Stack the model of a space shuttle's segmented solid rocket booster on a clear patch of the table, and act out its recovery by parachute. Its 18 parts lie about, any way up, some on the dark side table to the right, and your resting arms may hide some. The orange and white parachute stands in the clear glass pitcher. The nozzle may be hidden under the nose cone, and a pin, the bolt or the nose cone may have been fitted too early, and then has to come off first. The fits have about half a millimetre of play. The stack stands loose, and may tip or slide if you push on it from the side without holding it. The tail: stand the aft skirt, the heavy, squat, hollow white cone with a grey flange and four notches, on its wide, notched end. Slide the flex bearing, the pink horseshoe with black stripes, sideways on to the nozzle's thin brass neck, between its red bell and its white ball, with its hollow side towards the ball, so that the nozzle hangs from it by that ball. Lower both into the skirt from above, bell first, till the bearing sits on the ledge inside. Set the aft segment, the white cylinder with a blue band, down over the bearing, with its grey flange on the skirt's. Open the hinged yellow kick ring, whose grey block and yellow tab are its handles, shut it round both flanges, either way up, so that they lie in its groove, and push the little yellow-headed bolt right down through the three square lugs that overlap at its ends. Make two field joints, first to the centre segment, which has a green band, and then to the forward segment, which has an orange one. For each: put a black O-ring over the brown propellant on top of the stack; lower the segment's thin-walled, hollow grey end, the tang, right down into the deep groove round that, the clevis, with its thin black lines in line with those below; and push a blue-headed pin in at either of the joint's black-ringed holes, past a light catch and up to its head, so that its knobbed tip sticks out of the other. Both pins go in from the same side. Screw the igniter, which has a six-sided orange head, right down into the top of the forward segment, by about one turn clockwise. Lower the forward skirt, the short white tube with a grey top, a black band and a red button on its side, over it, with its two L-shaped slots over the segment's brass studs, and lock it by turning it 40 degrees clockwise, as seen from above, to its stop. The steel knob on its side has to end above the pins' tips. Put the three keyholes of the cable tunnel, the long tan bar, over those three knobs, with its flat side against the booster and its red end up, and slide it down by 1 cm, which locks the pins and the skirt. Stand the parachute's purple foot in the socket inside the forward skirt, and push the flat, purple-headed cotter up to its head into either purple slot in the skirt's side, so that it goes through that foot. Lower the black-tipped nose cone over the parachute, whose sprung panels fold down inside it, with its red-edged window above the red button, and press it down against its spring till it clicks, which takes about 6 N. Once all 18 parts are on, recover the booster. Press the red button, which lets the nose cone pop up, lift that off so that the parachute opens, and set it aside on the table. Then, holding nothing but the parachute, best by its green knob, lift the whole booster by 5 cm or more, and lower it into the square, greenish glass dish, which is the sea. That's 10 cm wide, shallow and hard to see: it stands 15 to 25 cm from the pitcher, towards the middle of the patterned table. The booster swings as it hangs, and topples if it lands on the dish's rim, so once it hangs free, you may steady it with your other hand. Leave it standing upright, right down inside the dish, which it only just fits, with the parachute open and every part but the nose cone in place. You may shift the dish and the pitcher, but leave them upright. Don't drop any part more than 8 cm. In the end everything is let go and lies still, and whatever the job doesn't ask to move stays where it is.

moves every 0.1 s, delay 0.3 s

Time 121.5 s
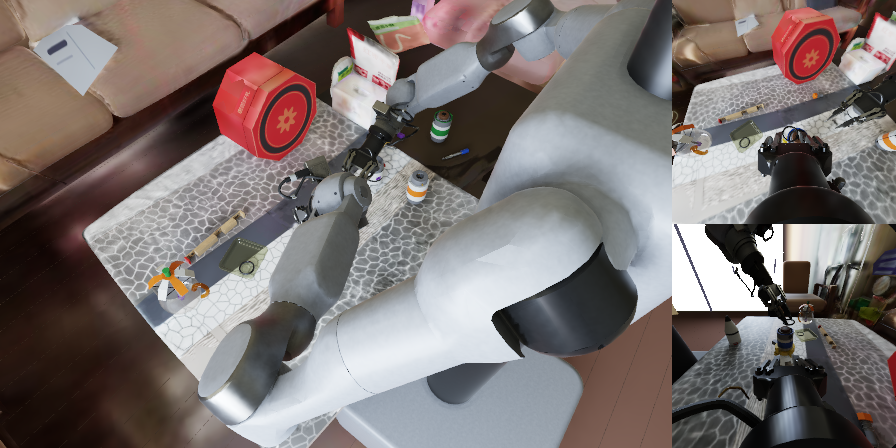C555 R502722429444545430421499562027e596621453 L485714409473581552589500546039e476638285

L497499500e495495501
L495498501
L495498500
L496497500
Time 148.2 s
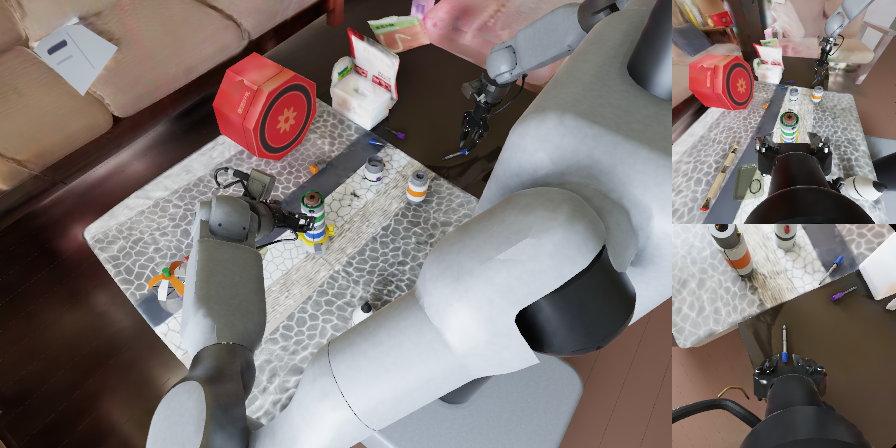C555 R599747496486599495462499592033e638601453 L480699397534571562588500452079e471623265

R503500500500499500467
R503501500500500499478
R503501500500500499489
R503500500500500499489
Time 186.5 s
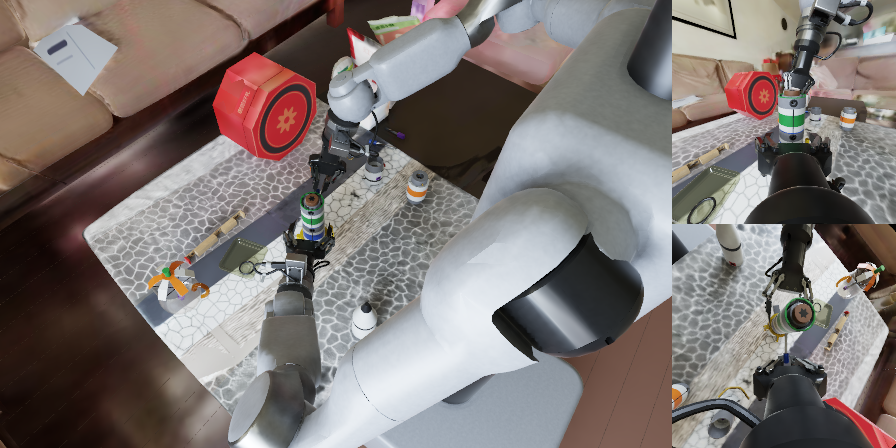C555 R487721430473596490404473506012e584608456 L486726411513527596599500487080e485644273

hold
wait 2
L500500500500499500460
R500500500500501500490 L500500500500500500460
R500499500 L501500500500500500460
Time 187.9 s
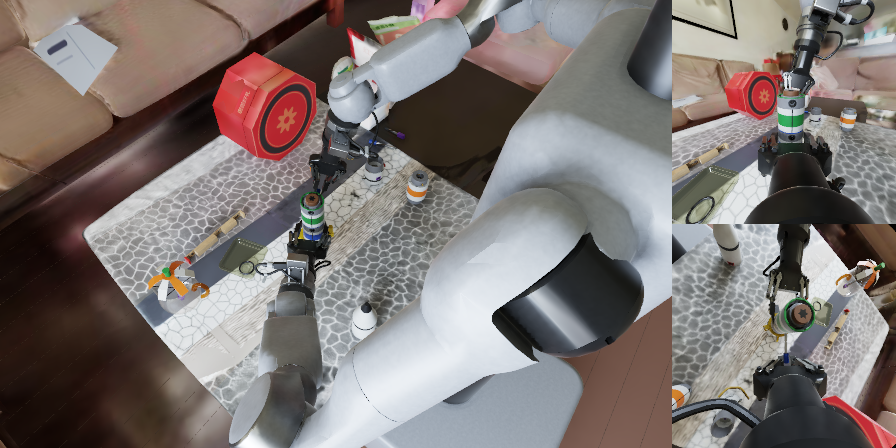C555 R487721430473596491404473507012e584608456 L486726411512527596599500487056e486644273

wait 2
R499500500
R499500499499499501490
R498500499
R498500498
R499500497
R499500496499499500490 L500500500
R499500494 L500499501
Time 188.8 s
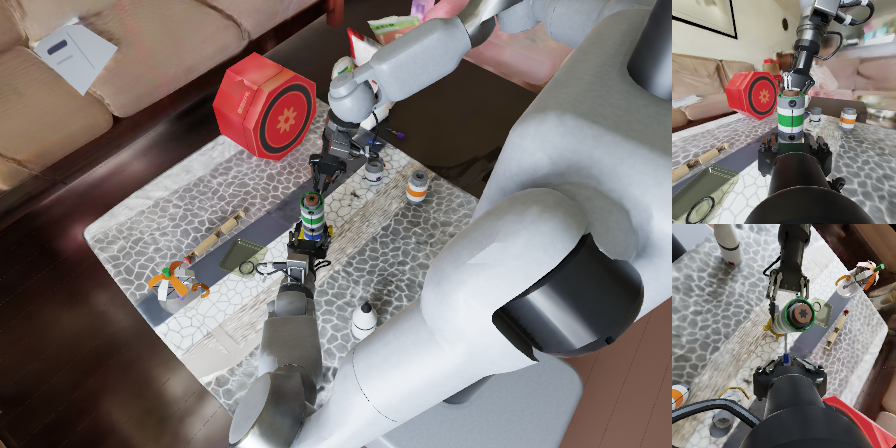C555 R487721430472596491404473506012e585608456 L486726411512527596599500487056e486644273

R499500493 Le505504498
R499500492498499500490 L501498501e506504498
R499500491 L501498502501500500490
R499500490498498500490 L501497503
R498500489498498500490 L501497503
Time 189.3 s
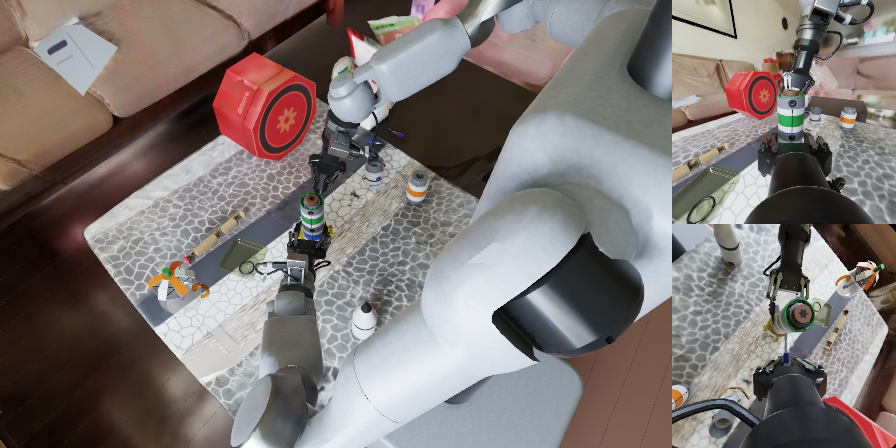C555 R487721430473596491404473506012e584608456 L486726411512527596599500488056e486644273

R498500488497498500490 L501496504
R498500487497498501490 L501496504
R498500486497498501490 L502496504502501500490
R499500486497498501490 L502496504
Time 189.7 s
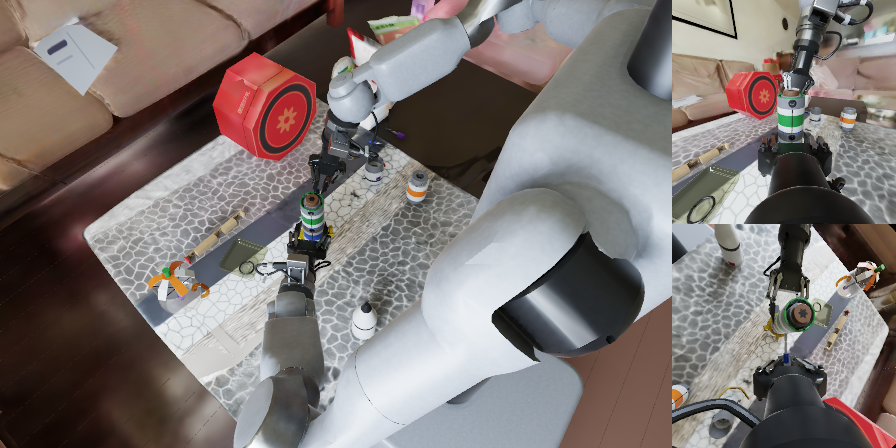C555 R487721430473596490404473506012e584608456 L486726411512527596599500488056e487645272

R499500486498498500490 L502496504
R499500486498498500490 L502496504
R499500486498498500490 L502496504
R499500486498498500490 L502496505
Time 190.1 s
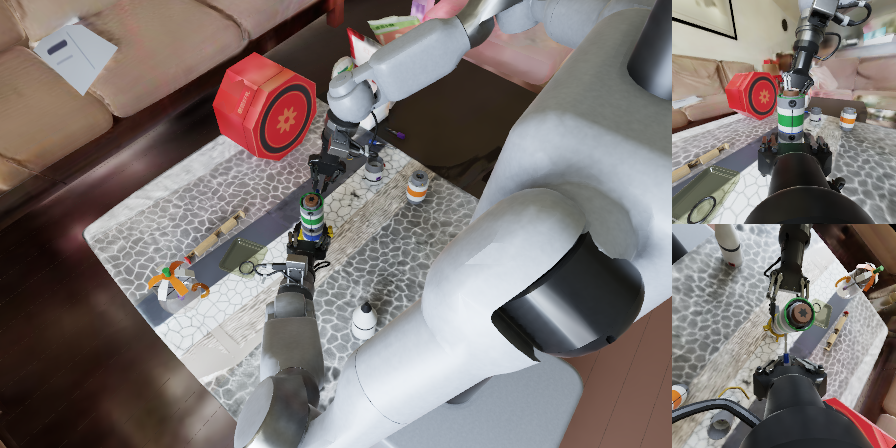C555 R486721430472596490404473506012e584608456 L486726411512526596599500487056e487645272

R499500486498498501490 L502496505
R499500486497498501490 L503496504
R499500486497498500490 L503496504
R500500486497498500490 L503496505
R499500486498498500490 L503496505
R499500486498498500490 L503496504
R500500485497498500490 L503495505
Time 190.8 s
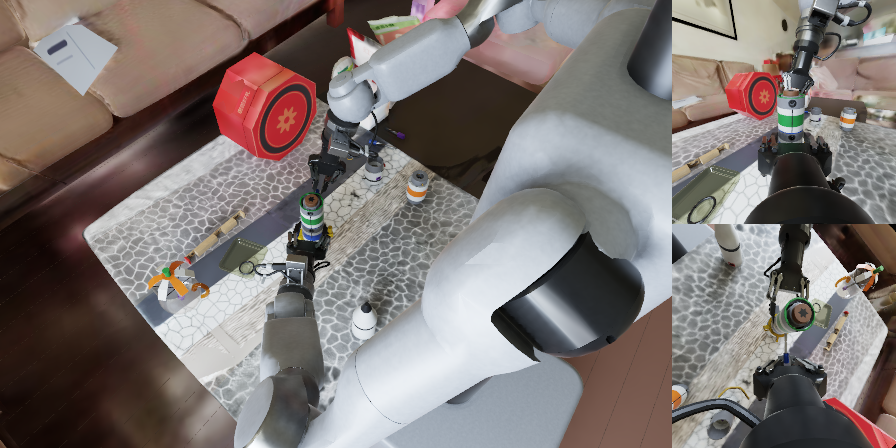C555 R486721430472596490404473506012e584608456 L486726411512526596599500487056e487645272

R500500484497498501490 L503495505
R500500483497498501490 L503495505
R500500482497498500490 L503495506
R500500482497498500490 L503494506
R500500481497498500490 L503494506
R500500480497498500490 L503494507
R500500479497498500490 L503494507
R500500480497498500490 L503494507e504504501
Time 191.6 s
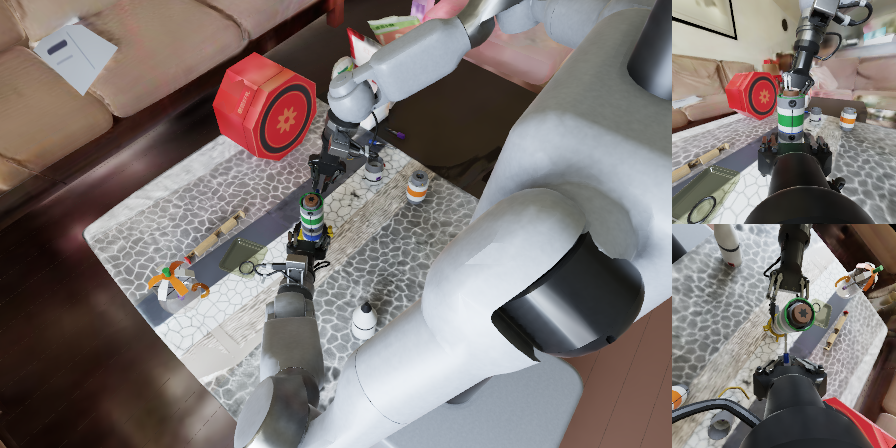C555 R487721429472596490404473506012e584608456 L486726411512526596599500487056e487645272

R500500481497498500490 L503494507e504504501
R500500481497498500490 L503494506
R500500481497498500490 L503494506
R500500482497498500490 L503494506
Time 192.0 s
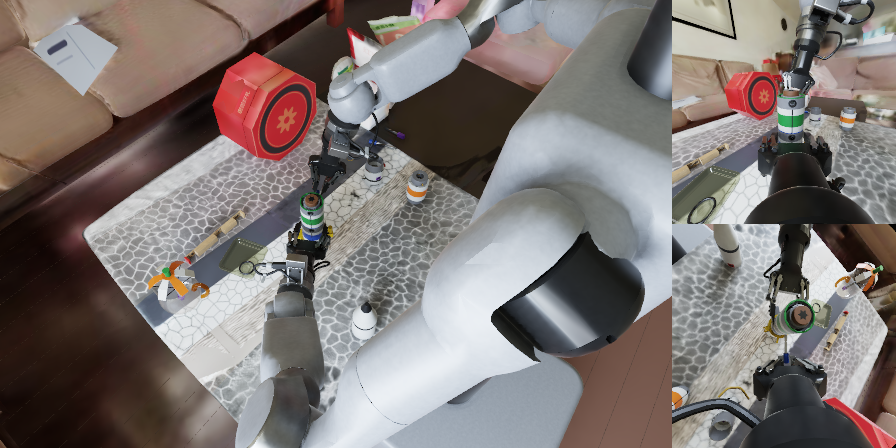C555 R487721429472596490404473507012e584608456 L486726411512527596599501487056e488645272

R500500483497498500490 L503494506
R500500483497498500490 L503494506
R500500484497498500490 L503494506
R500500484497498500490 L503494506
R499500485497498500490 L503494506
R499500485497498500490 L503494506
R500500485497498500490 L503494506
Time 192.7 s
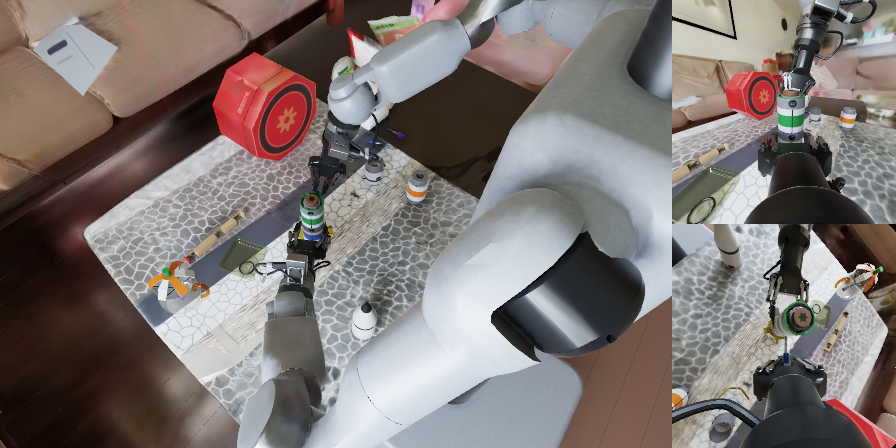C555 R487721428472596490404473507012e584608456 L486726411512527596599500487056e488645272

R500500486497498500490 L503494506
R500500486497498500490 L503494506
R499500485497498500490 L502494506
R499500484 L503494506
R499500484498499500490 L503494506
R499500483 L503494506
R499500481 L503494506
R499500480498498501490 L503494506
R499500478498498501490 L503494506
R499500476497498500490 L503494506
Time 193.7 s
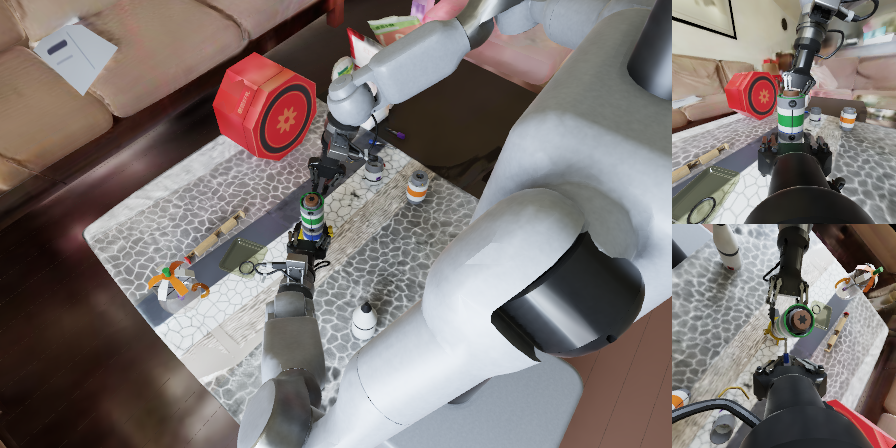C555 R487721427473596490404473508012e584609456 L486726411512527596599500487056e488645272

R499500474497497500490 L503494506
R498500473497497500490 L503494506
R500500500500500500490 L503494506
R500500500 L503494506
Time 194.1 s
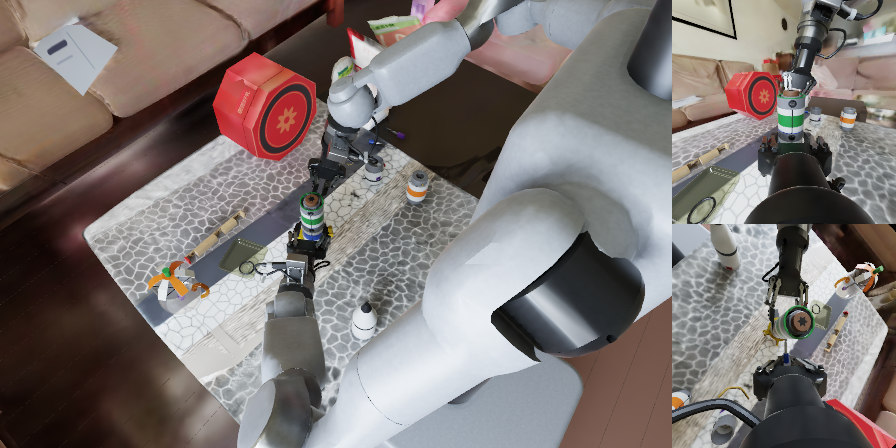C555 R486721426472596492404473508012e584609455 L486726411512527596599500487056e488645272

L503494506
R500500498 L503494505
R500500498 L502494505
R500500497 L502494504
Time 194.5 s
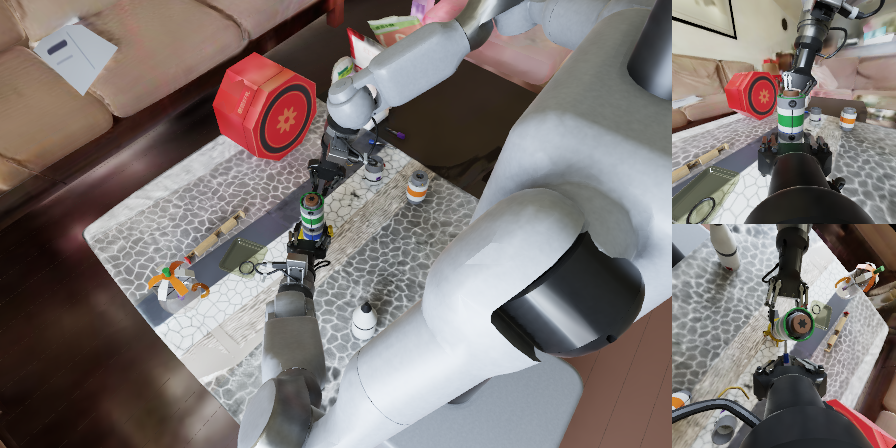C555 R486721426473596492404473508012e583609455 L486726412512527596599500487056e488646272

R499500497 L502494504
R499500495 L502494504
R499500492 L502494504
R499500490 L502494504
R499500488498498500490 L502495504
R499500485498498500490 L502495504
R499500484498498500490 L502495504
R498500481498498500490 L502495504
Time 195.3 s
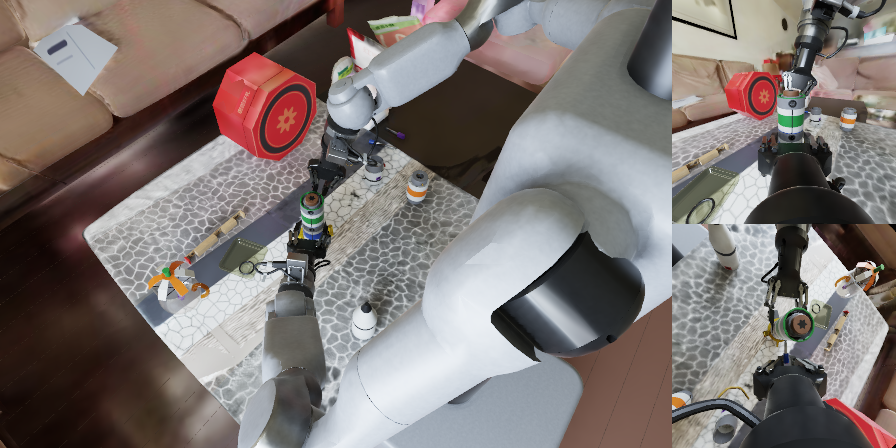C555 R487721426473596493404473509012e583609455 L486726412512527596599500487056e488646272

R498500479498497501490 L502495504
R498500478498497501490 L502495504
R498500476497498500490 L502495504
R498501474497498500490 L502495504
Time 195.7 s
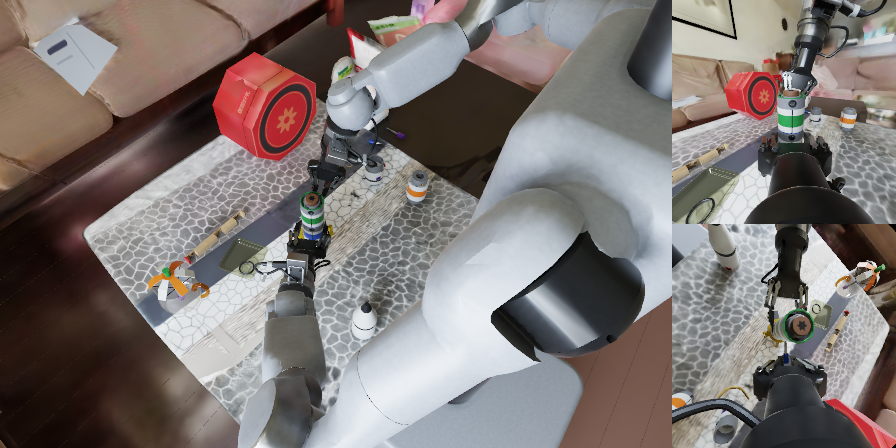C555 R486721425473596494404473509012e583609455 L486726412512527596599500487056e488646272

R498500473496497501490 L503495504
R499500471496497501490 L503495504
R499500470496497501490 L503495504
R499500468496496500490 L503494504
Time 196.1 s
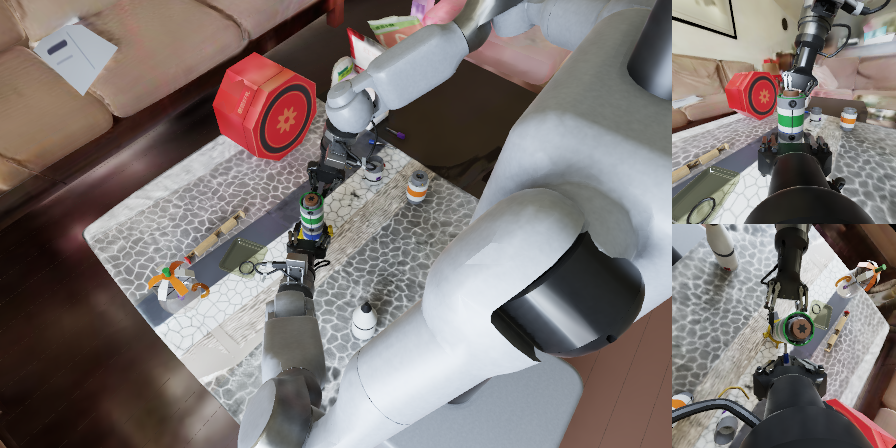C555 R486721424473596495404473509012e582609455 L486726412512527596599500487056e488646272

R498500467496496500490 L503494504
R499500466496496500490 L503495504
R499500466496496500490 L504495505
R499500467496496500490 L504494505
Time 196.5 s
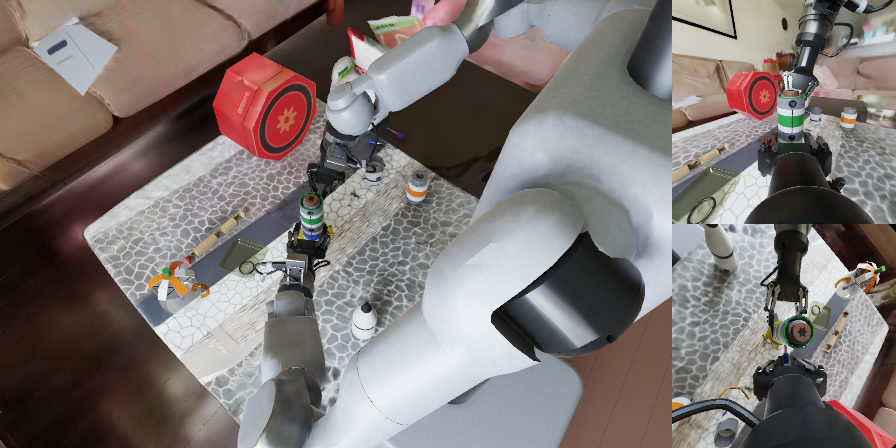C555 R486721423473596495404473510012e582610455 L485726411512527596599500487056e488646272

R500500500500500500490 L504494505
R500500500 L504495505
R500500498 L504495505
R499500497 L503495504
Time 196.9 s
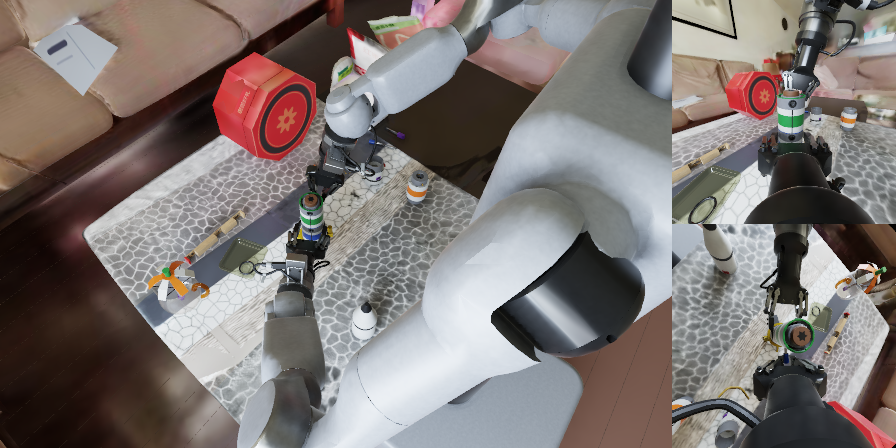C555 R486721422473596496404474510012e581610454 L485726411512527596599500487056e488645272

R499500496 L503495504
R499500497499500500515 L503496503
R499500498499500500515 L503497502
R499500498500500500513 L502499500
R499500500 L498502497499499500490
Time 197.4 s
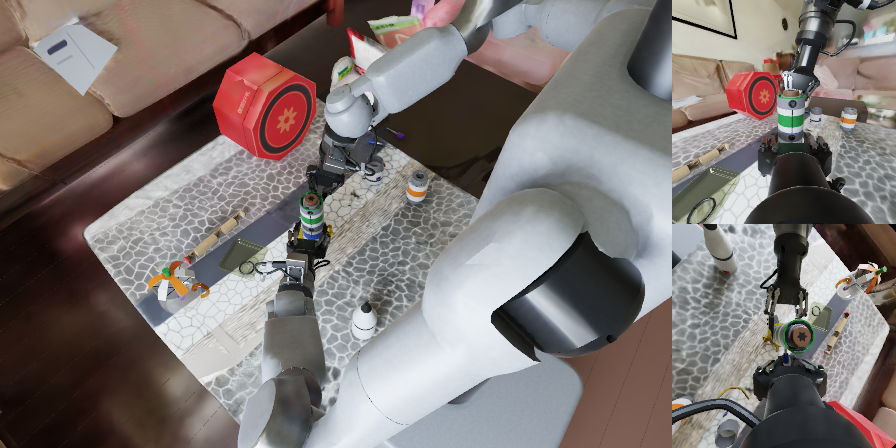C555 R486721422473596496404474510014e581610454 L486726412512527596599500487056e488646272

R500500503493498501500 L497504495
R500500507486496502500 L498504495
R501501518484498502500 L498503496
R501502515484497502500 L497503497
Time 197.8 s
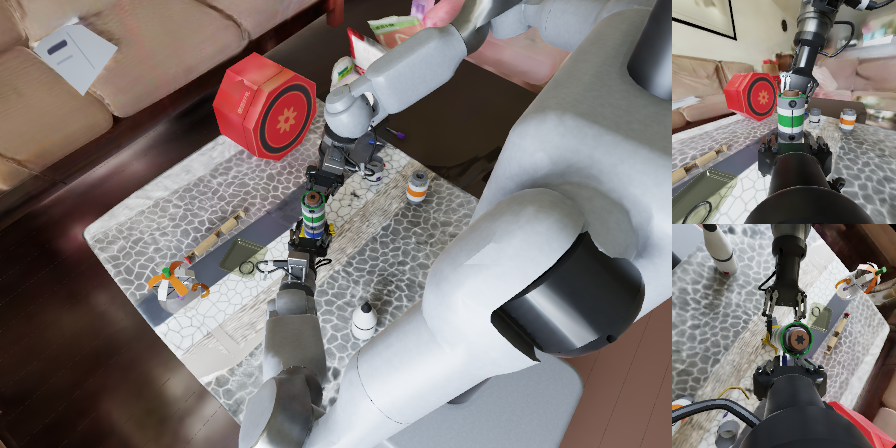C555 R486721420473596490404474508026e582610455 L486726412512526596599500487056e488646272

R500502514486497501500 L498502497
R501502514488498501500 L498502497
R499502510490499501500 L498502497
R500503509489499501500 L498502497
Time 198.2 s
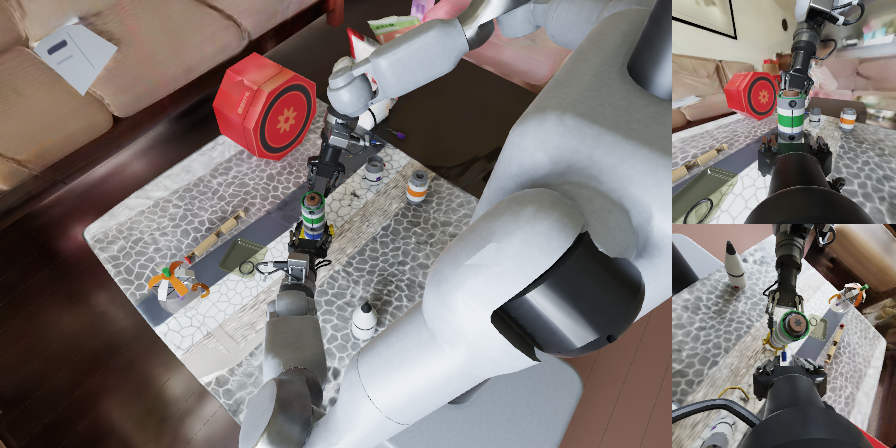C555 R486721424473590467404474508026e585611455 L486726412512526596599500487056e488646272

R500502507488498501500 L498502497
R501503511491499501500 L499502498e505503497
R499502507491499501500 L499502498e505503497
R499501503489498501500
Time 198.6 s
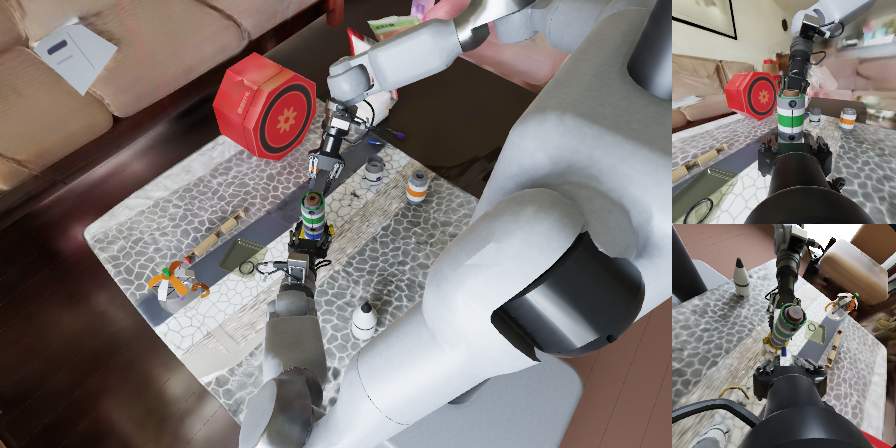C555 R486721427473583451404474509026e584613454 L486726412512526596599500487056e489646272

R499502504493499500480
R500503506498501500480
R499501501500501501487
hold
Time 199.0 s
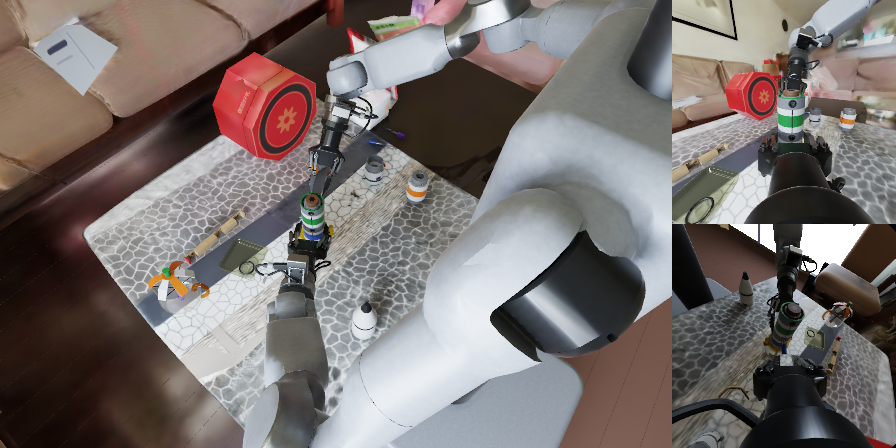C555 R486721429474576441404474509013e580616451 L486726411512526596599500487056e490647271

hold
hold
hold
hold
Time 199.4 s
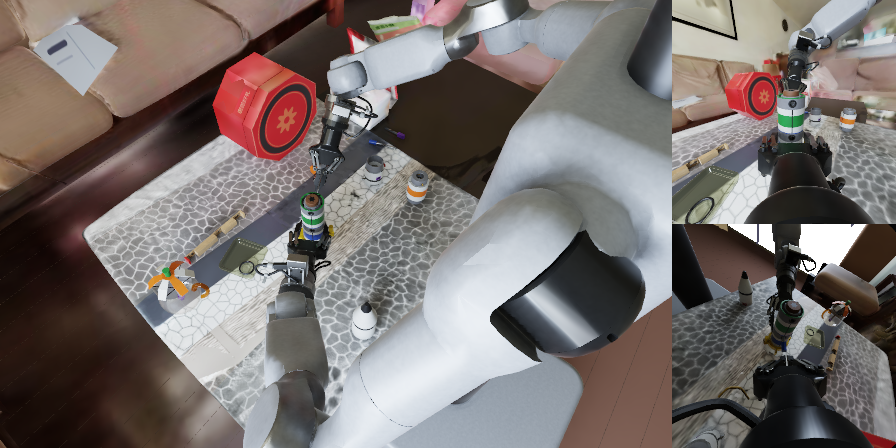C555 R486721428473576441404473510003e580617451 L486726411512526596599500487056e490647271

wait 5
R500499499
R501498498
R502498498
R501498498
R500498497
R500499495
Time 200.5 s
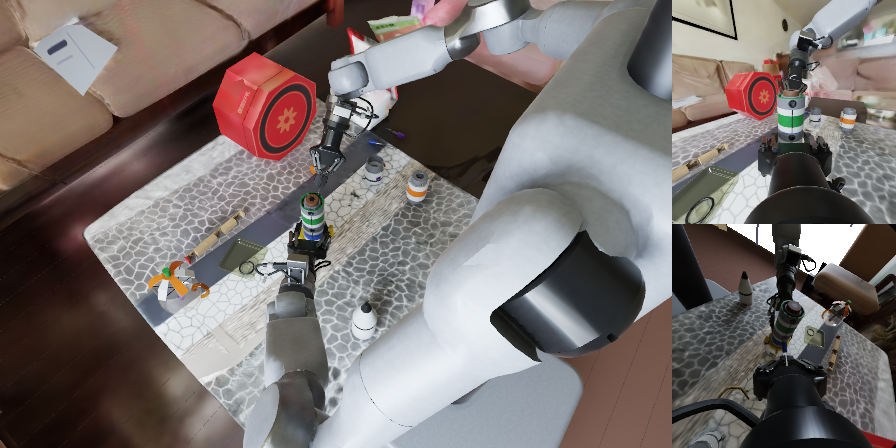C555 R487721428473576441404474510003e581617451 L486726411512526596599500487056e490647271

R499499495
R500500495
R500500495
R500500494
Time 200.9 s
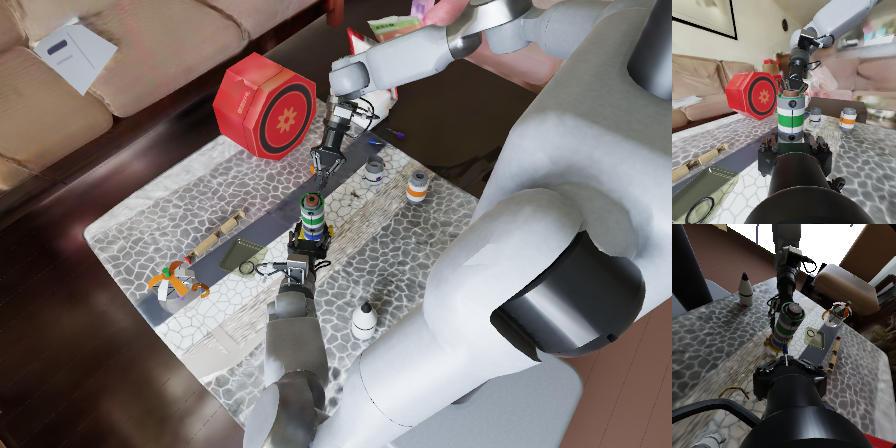C555 R486721426473576441404473510003e582616452 L486726411512526596599500487056e490647272

R500500492
R500500491
R500500492 L500500500
R500500492e502505498 L500499501
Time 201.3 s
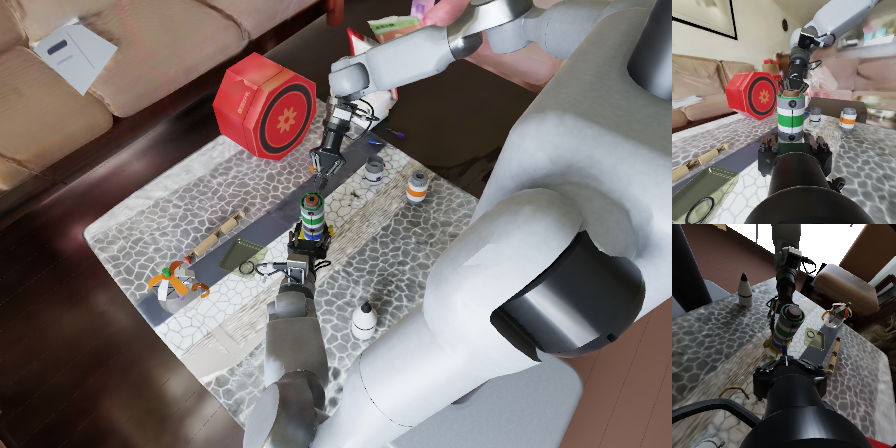C555 R486720425472576441404473510003e582616452 L486726411512526596599500487056e490647272

R501500492e503505498
R500499491 L501498502
R500499492 L501498502
R499499490 L501497502
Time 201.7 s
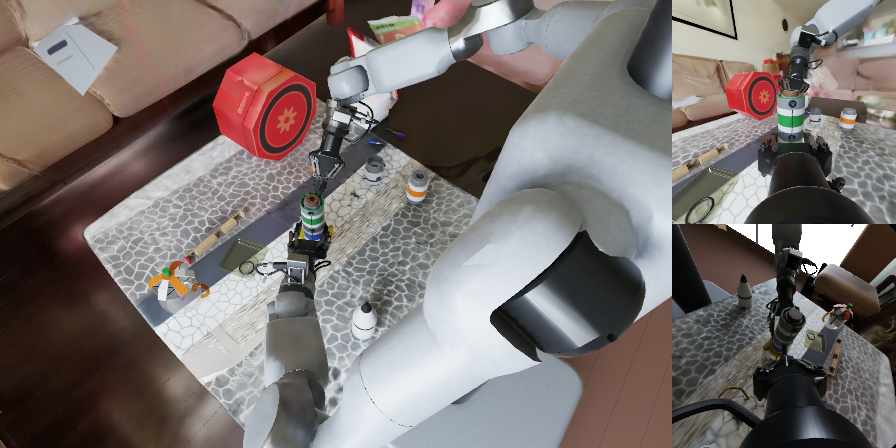C555 R486720422473576441404474510003e583617452 L486726411512526596599500487056e490647271

R499499490 L501497502
R499498490 L501497502
R499498491 L501498502
R499498491 L501498502
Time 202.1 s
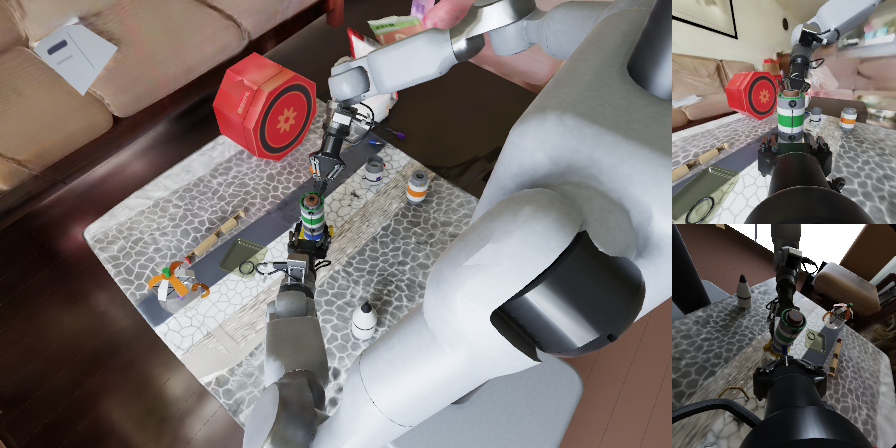C555 R486721422472577442404474511003e584617452 L486726411512527596599500488056e490647271

R499498491 L501497502
R499498491 L501497502
R499498491 L501497502
R499498491 L501497502
R500499495 L501499501
R500499499 L500500500
R501498507 L500500500500501500523
R501497514 L500500500500500500523
R500495523 L499496488500500500521
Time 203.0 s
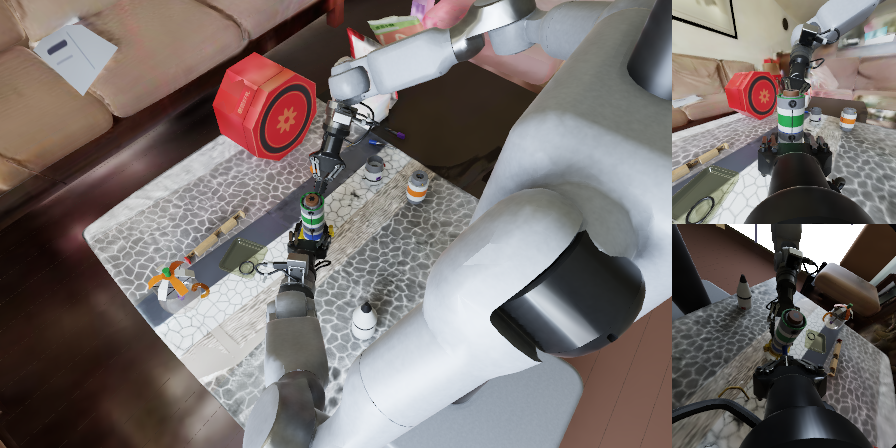C555 R486720422473576441404473510003e583617452 L486726411512527596599500487056e489646271

R499492526 L499490477501501500507
R498494517 L496489467500500500500
R498497506 L496488466
R499498499 L482498474491495498500
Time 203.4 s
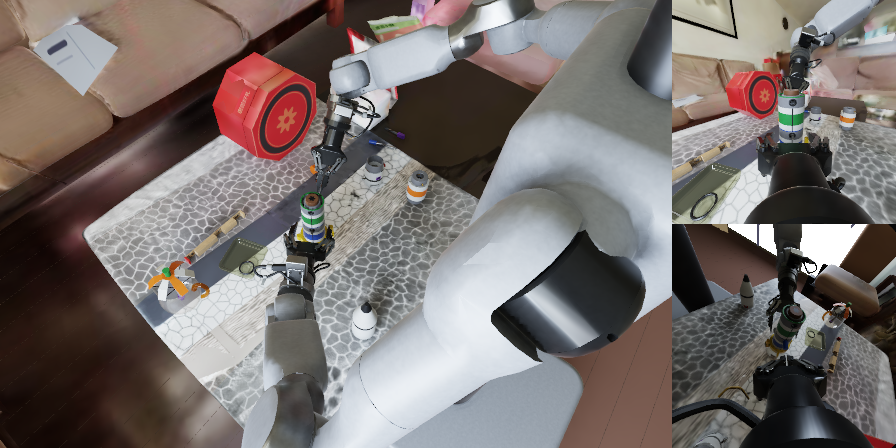C555 R487719429473576441404474510003e583617452 L485726406512527595599500488077e489644268

R499498498 L468508481481490497500e494482480
R499498498 L458507491477487498500e491485490
R499499499 L454508495475485498500
L453509496474485497500
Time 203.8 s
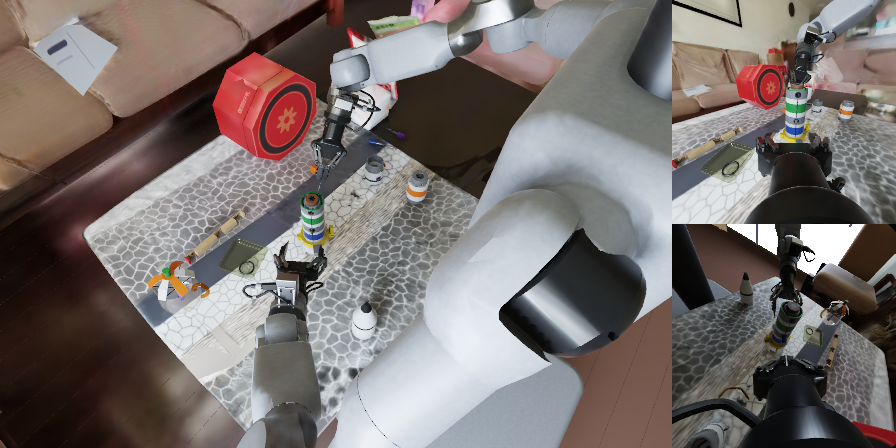C555 R487718431473576441404474510003e582616452 L476729393505543590600496496077e487638259

L451508497475485498500
L456507500478488499470
Re500505498 L463507501481489498470
Re500506497 L471504502487492499478
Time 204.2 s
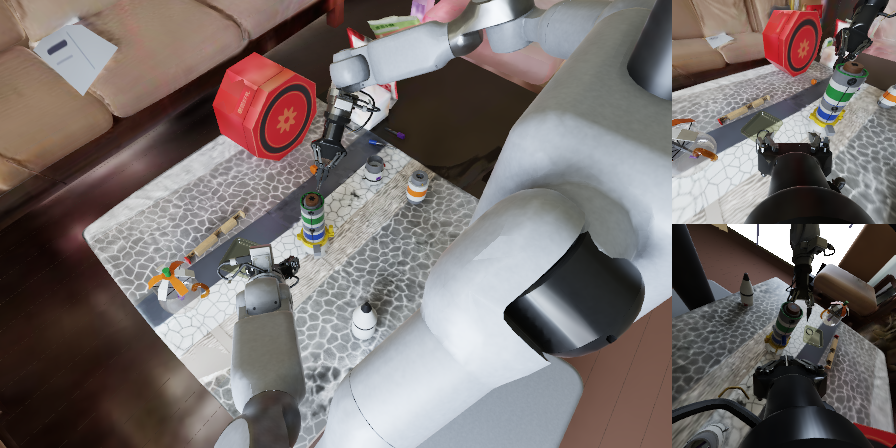C555 R487718431473576441404474510003e583617452 L457736387489576564598496522077e482635262

L480501503492495500494
L490500503496497500500e489493513
L497497505e491492506
L501499502
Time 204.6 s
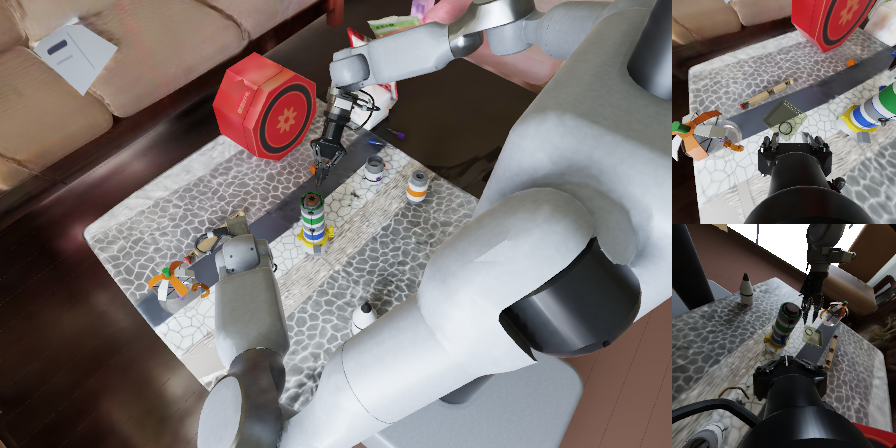C555 R487718431473576441404473510003e583617452 L445740385484589543594500535048e478636272

L502501500
L502500501
L502500502
L503499502
